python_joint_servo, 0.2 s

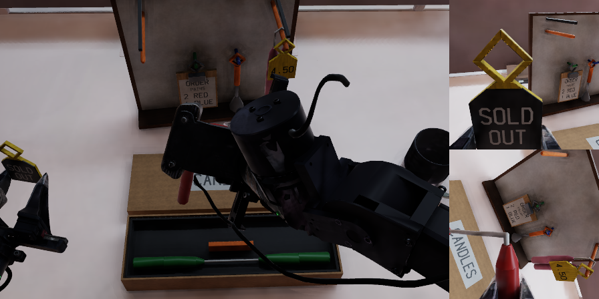R joints 50 86 81 -27 23 -45, 341 0 275, 77 36 -53, 63 -30 71, 16. L joints -4 41 13 29 6 -1, 309 266 219, 99 -16 0, -16 -99 0, 43. Camera 4 -1 721, 58 2 -82, 2 -100 -1
right.servo_j([0.878, 1.505, 1.415, -0.467, 0.402, -0.777])
right.gripper.move(0.016)
left.servo_j([-0.063, 0.720, 0.224, 0.512, 0.106, -0.010])
left.gripper.move(0.043)

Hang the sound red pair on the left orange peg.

right.servo_j([0.728, 1.402, 1.154, -0.060, 0.151, -0.677])
right.gripper.move(0.000)
left.gripper.move(0.000)
